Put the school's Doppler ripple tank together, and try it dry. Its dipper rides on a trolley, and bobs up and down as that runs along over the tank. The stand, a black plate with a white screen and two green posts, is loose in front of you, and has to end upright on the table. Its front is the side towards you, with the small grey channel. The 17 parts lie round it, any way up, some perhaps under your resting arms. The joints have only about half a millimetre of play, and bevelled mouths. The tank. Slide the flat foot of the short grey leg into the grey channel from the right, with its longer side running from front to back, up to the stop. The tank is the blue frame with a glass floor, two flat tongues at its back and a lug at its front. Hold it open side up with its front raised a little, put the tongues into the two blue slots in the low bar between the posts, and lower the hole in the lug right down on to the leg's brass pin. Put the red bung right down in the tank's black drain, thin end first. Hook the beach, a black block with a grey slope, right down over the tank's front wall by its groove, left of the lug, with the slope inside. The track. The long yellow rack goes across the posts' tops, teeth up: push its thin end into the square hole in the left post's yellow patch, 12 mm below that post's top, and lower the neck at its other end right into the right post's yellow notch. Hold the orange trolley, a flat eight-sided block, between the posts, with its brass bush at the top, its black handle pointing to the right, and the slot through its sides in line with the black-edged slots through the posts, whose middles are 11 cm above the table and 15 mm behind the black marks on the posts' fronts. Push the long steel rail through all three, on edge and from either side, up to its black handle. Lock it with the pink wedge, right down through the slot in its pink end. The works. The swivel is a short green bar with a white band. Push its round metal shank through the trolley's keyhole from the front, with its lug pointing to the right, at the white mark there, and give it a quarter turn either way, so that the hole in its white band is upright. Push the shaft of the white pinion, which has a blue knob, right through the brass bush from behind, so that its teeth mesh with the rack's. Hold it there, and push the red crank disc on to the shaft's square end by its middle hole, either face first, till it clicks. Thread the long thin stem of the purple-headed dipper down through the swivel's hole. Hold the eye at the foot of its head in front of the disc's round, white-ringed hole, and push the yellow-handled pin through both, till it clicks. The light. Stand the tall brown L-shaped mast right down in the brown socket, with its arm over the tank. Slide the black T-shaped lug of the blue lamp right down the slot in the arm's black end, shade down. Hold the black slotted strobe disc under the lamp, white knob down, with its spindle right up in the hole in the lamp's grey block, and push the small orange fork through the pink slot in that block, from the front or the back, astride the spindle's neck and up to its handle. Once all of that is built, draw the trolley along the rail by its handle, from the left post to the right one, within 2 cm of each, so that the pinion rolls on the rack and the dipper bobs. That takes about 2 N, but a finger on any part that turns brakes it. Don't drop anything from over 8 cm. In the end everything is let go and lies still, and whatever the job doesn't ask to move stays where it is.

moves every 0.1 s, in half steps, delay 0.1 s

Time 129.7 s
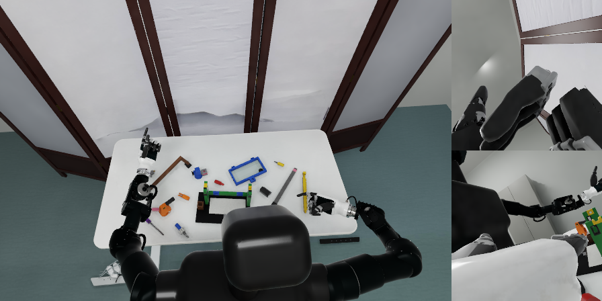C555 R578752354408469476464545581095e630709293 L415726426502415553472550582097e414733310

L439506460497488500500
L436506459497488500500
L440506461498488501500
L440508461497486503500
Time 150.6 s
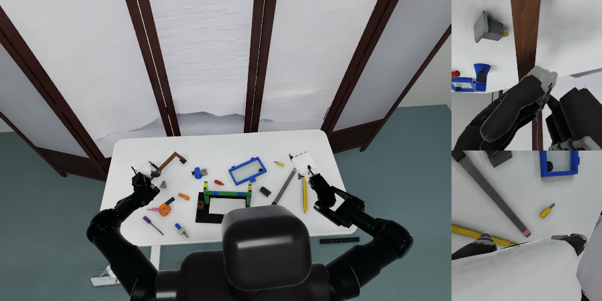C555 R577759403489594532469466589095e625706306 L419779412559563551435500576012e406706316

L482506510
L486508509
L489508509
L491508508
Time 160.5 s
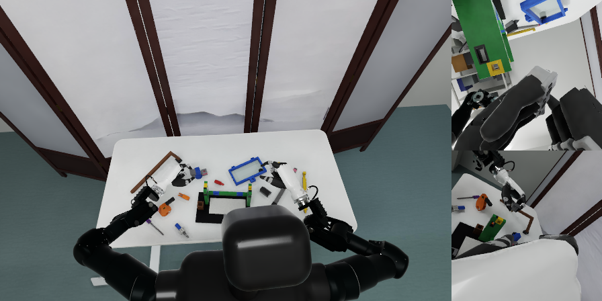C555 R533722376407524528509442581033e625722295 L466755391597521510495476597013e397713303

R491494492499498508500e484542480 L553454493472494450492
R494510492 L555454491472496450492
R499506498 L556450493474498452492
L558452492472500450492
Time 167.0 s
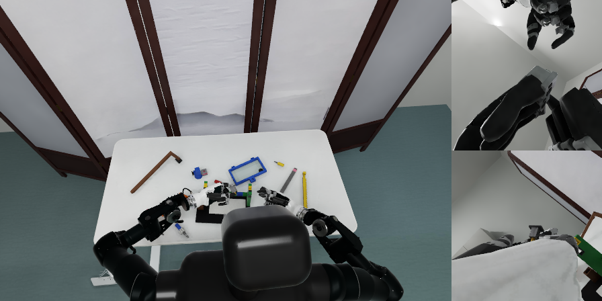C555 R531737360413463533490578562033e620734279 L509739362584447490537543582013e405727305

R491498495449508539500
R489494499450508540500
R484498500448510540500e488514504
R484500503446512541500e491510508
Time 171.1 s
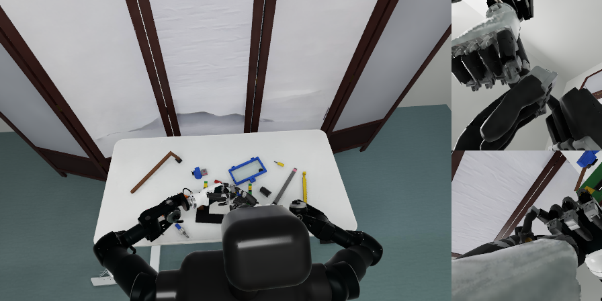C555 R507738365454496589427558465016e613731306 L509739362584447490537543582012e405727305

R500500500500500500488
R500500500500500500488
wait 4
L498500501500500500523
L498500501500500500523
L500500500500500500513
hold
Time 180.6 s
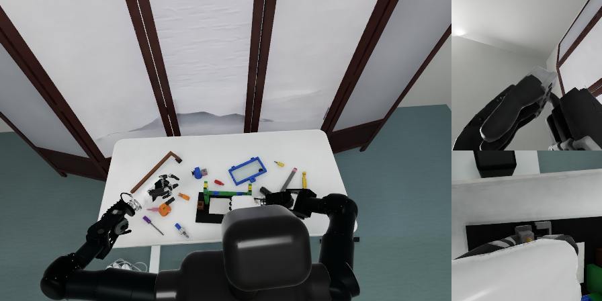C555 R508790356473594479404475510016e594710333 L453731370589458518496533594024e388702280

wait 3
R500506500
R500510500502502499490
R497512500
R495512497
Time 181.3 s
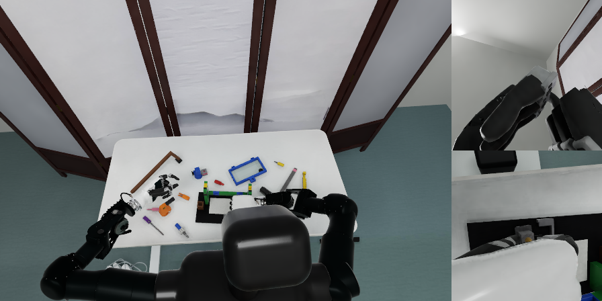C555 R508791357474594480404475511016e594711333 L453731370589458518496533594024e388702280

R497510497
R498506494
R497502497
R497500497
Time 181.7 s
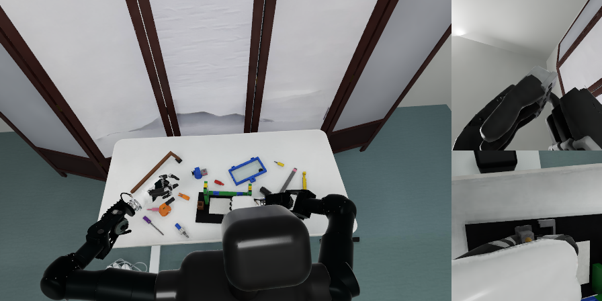C555 R508792357474594480404475511016e594712333 L453731370589458518496533594024e388702280

Re505508496
Re505508496
R500504497
hold
hold
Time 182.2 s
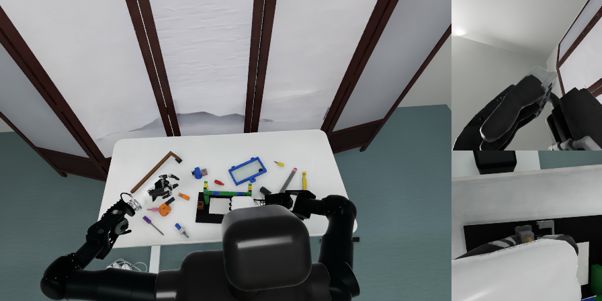C555 R508792356473594480404475511016e594712332 L453731370589458518496533594024e388702280

hold
R500500500502500499514
hold
R500500500500500500496
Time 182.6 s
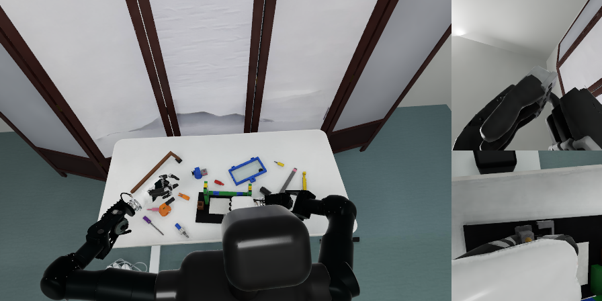C555 R508792356474594480404475511017e594712332 L453731370589458518496533594025e388702280

R500498500500500500490
hold
hold
hold
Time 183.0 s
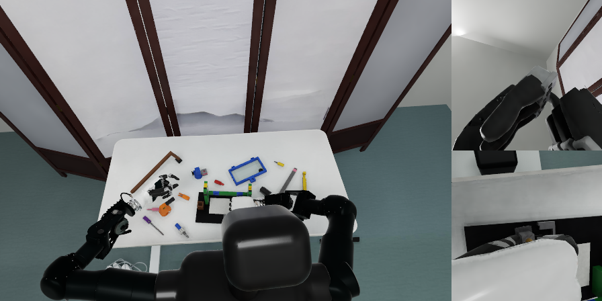C555 R508792356474594480404476511016e594712332 L453731370589458518496533594025e388702280

hold
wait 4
R499500498500504500487
R499500498500508500487
R499502496500506500488
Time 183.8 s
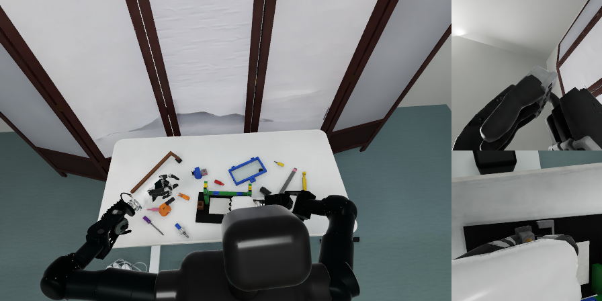C555 R508792356474594481404476512016e594712332 L453731370589458518496533594025e388702280

R500502497
R497504497
R492504499
R486502499
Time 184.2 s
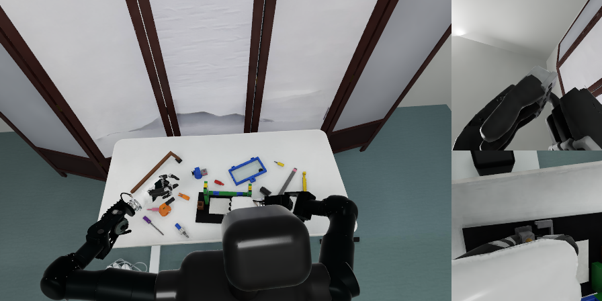C555 R507792356473595481404476514016e595712332 L453731370589458518496533594025e388702280

R483502498
R484500500
R483498501
R482498500
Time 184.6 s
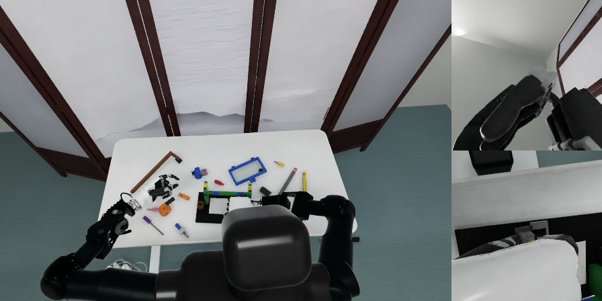C555 R505792356474595481404476514016e593713332 L453731370589458518496533594025e388702280

R483500498
R483500498
R483498498
R487498497
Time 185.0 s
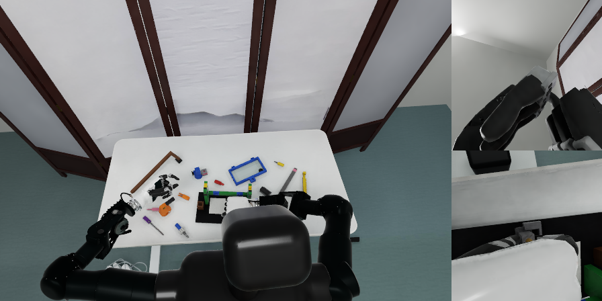C555 R503792356474595481404476514016e591713333 L453731370589458518496533594025e388702280

R486500499
R483500498
R487498497
R493498498
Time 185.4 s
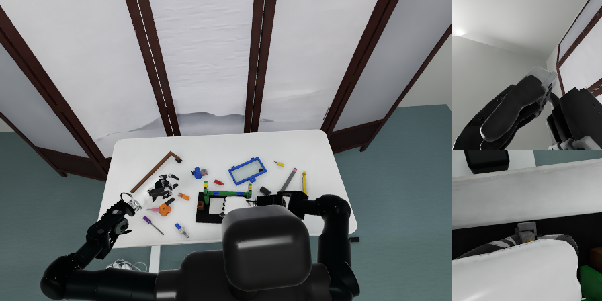C555 R501792357474595481404476514016e590713333 L453731370589458518496533594025e388702280

R493498498
R493498498
R494498499
R494498499
R495498497
R495498497
R496498498
R496498498
R496498498
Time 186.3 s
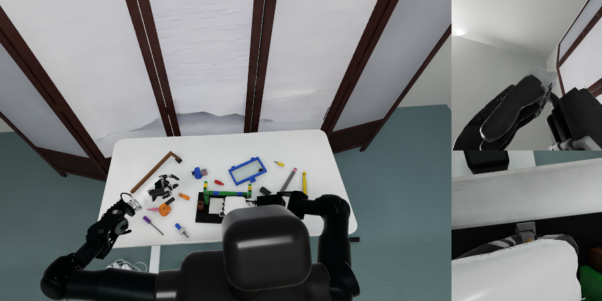C555 R500792357474595481404476515016e590713333 L453731370589458518496533594025e388702280

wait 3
R499500498500500500523
R499500498500500500523
R500500500500500500512
R505504503
R505504503
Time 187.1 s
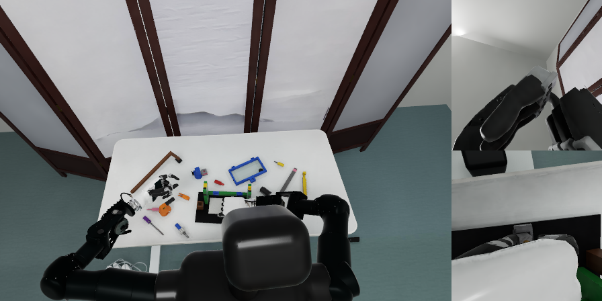C555 R499792356473594481404475514027e590713334 L453731370589458518496533594025e388702280

R505504503
R505502503
R504502502
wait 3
R513456510500504500500
R522412518498508501500
R528388534500518503500
R530390537498528501500
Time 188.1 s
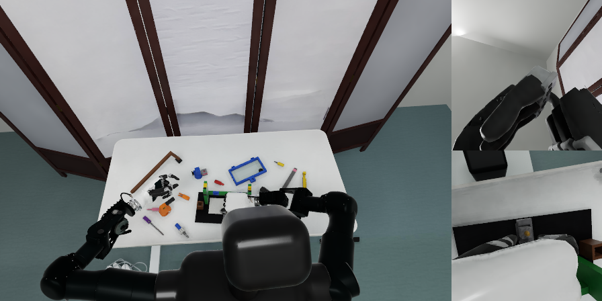C555 R502781358472594481405476520027e595706333 L453731370589458518496533594025e388702280

R530390537497530503500
R530392537498530504500
R534404545498528504500
R536414548497526503500
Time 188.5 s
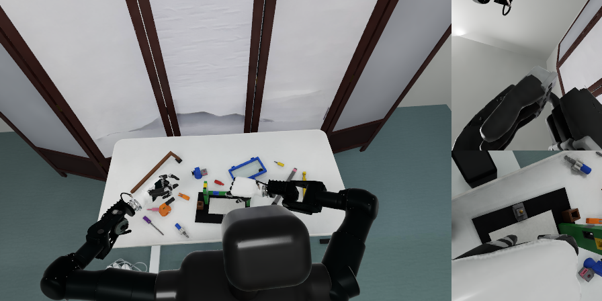C555 R508760365466593484412475541028e604694329 L453731370589459518496533594025e388702280

R540442555498524501500
R540464555500520503500e520494484
R539480551498518501500e515504487
R542494548496520501500
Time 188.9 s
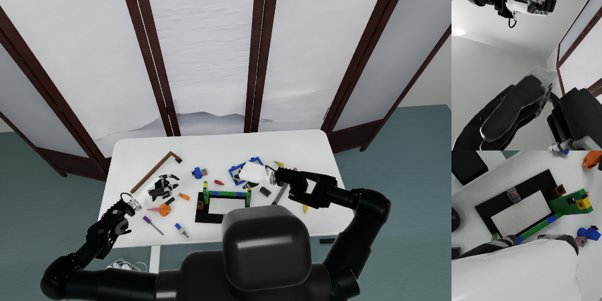C555 R516749376463592488420475555028e609689325 L453731370589459518496533594025e388702280

R543496553497520503500
R545496559497520503500
R528498537497512503500
R526502535497512503500
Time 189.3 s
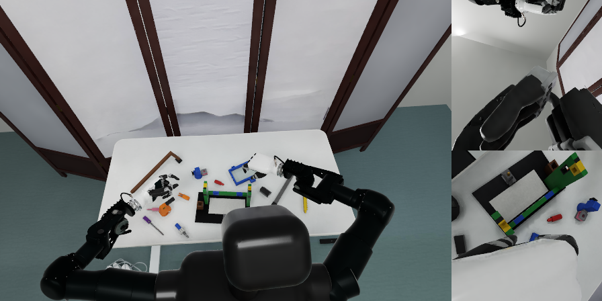C555 R524748387460591491429475566028e610690324 L453731370589459518496533594025e388702280

R534504547497518503500
R540504555497520503500
R535520549497518503500
R532536546497520503500
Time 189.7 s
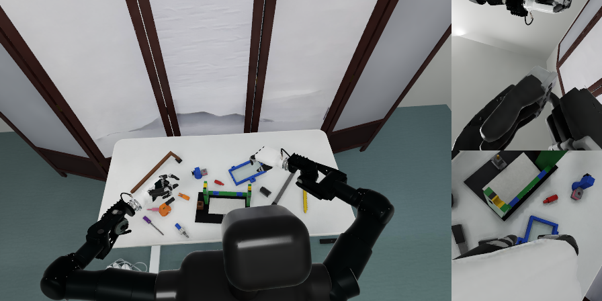C555 R532749397458591495438476575028e610691325 L453731370589459518496533594025e388702280

R520534530496514501500
R515546521496514501500
R512560521495516504500
R515574519494518502500
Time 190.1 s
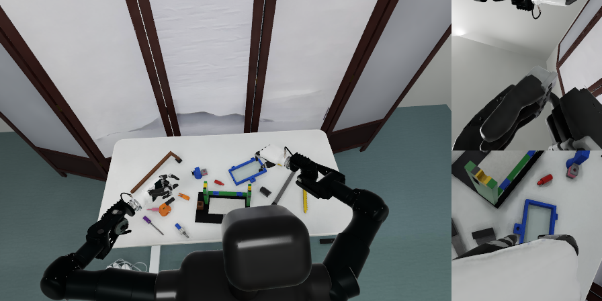C555 R537756405456590499448476582028e609695326 L453731370589459518496533594025e388702280

R508548509496512501500
R504548507496510501500
R507556515497516503500
R507566512495516504500
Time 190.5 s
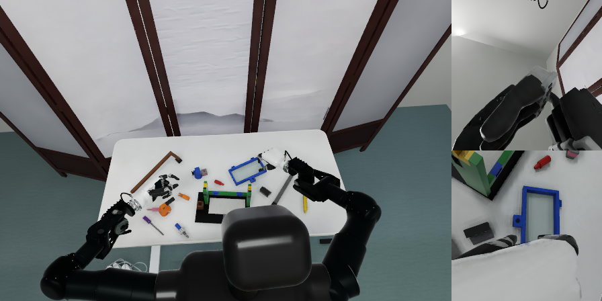C555 R540766408456590502458477588028e606701328 L453731370589459518496533594025e388702280

R502552506495510504500
R498544504496508501500
R493536504
R490532500498502501500
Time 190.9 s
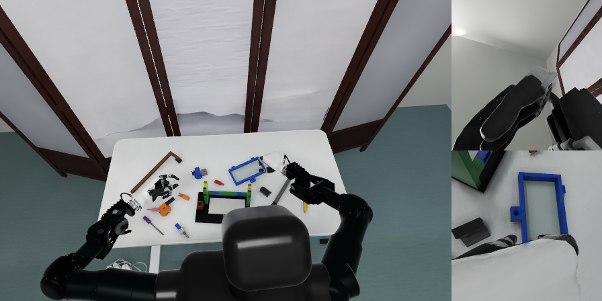C555 R542776411455589504466479591028e603707329 L453731370589459518496533594025e388702280

R492526499498502501500
R493522498
R494518499500502500500
R494516499
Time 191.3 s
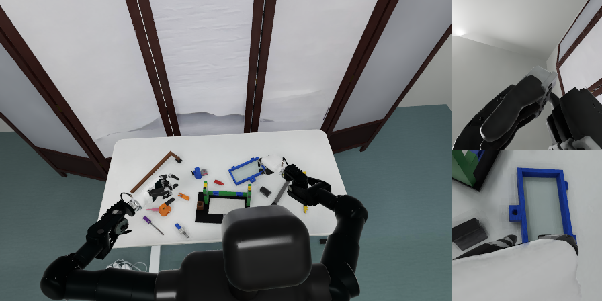C555 R541780411455589504467479592028e601710329 L453731370589459518496533594025e388702280

R493516498498502501500
R494516499
R494516499
R495510497
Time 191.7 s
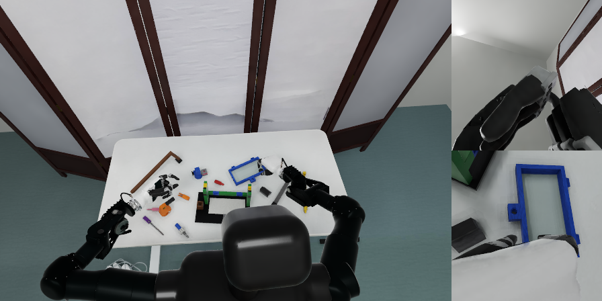C555 R541783412455589505469479593028e600712330 L453731370589459518496533594025e388702280

R495504497
R495502497
R495502497
R496502498
R496502498
R496502498
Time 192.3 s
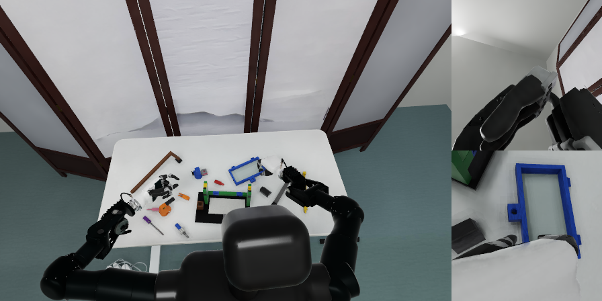C555 R541784412454589504469479593028e599712330 L453731370589459518496533594025e388702280

hold
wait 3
R496514501500502500493
R493526501500502500493
R490530498
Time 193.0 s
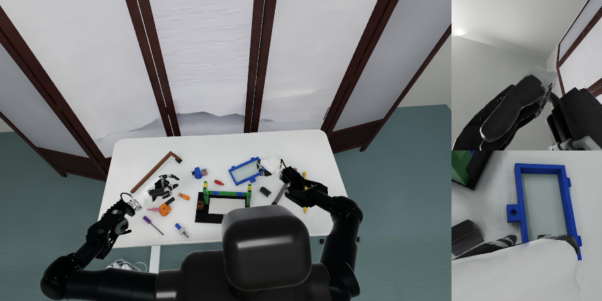C555 R540785412454589505469479593028e598713330 L453731370589459518496533594025e388702280

R493518498
R493514498
R494514499
R494516499
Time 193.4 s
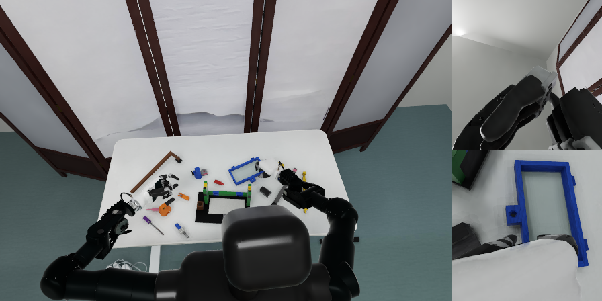C555 R539789412454589505469479593027e596716330 L453731370589459518496533594025e388702280

R496514498
R496514498
R496514498
R496512501
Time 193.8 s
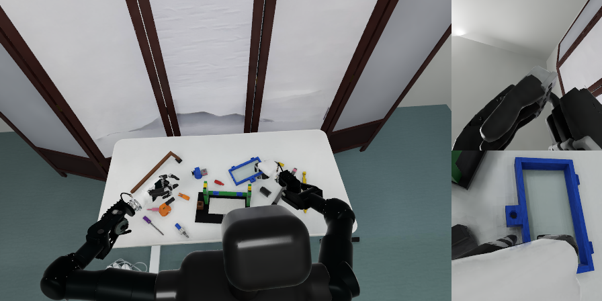C555 R538792412454589505469479593027e594718330 L453731370589459518496533594025e388702280

R497506500
hold
hold
hold
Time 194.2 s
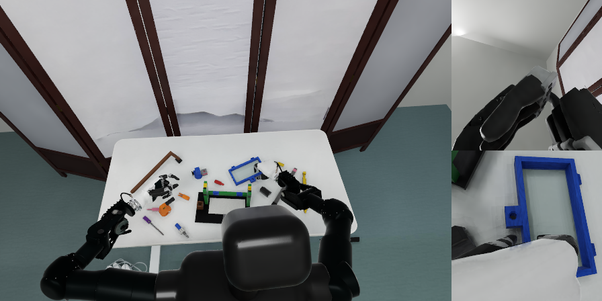C555 R537793412454589505469479593027e593719330 L453731370589459518496533594025e388702280

hold
R500500500500500500475
R500500500500500500475
hold
hold
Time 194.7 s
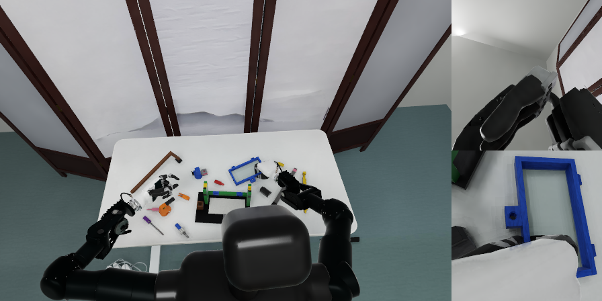C555 R537793412454589504469480593007e594719330 L453731370589459518496533594025e388702280

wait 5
R503498495500514500497
R508498491500528500497
R506498488500530500497
R504498489500530500497
R502498490500530503497
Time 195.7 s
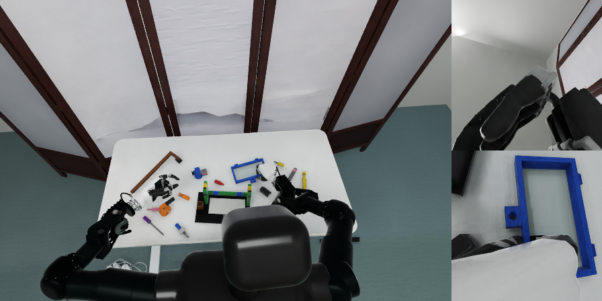C555 R539793410457589513487479597008e595719330 L453731370589459518496533594025e388702280

R500500490500530503497
R497500490500530503497
R494500489500530503497
R491500492498516501497
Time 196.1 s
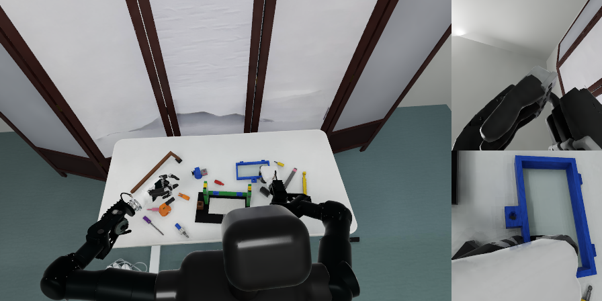C555 R541793409460589524511479597008e592720330 L453731370589459518496533594025e388702280

R489498499
R492498499
R494500499
hold
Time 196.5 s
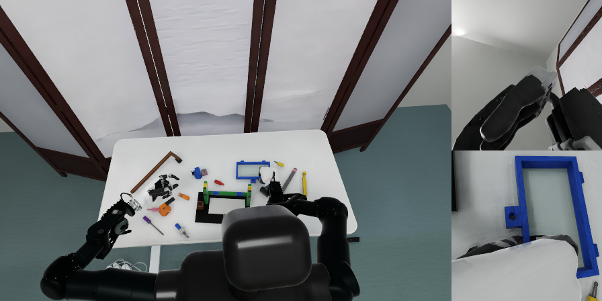C555 R540793408462589525515480597008e589717332 L453731370589459518496533594025e388702280

hold
hold
hold
R500500500500500500533
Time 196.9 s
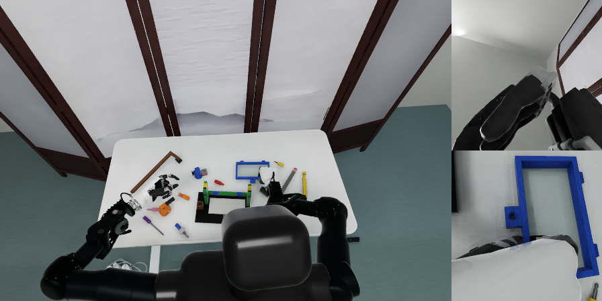C555 R540793408461589524515480597008e589717333 L453731370589459518496533594025e388702280

R500500500500500500533
R500500500500500500519
R500500500500500500506
hold
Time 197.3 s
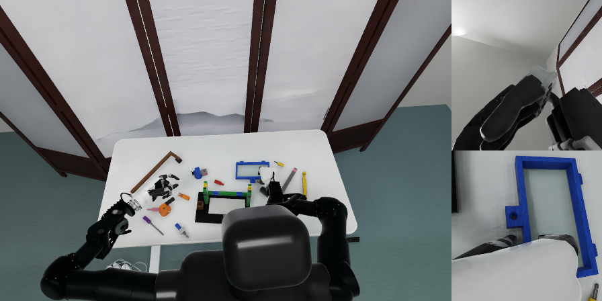C555 R540793408462589524515480597030e589716333 L453731370589459518496533594025e388702280

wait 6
R511476494500500500509
R520454486500500500509
R518422506508478491506
R514418511512456480500
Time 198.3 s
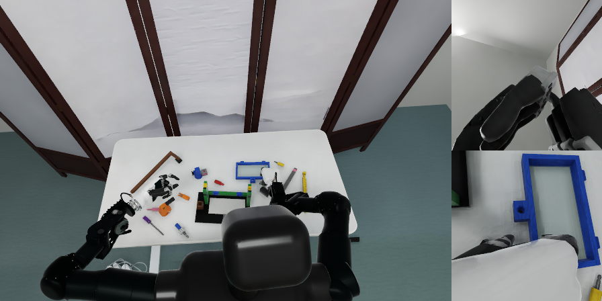C555 R542789405462590522511481598036e590708335 L453731370589459518496533594025e388702280

R515432519511450473500
R504442527511448473500
R482452528511446473500
R469462522510446471500
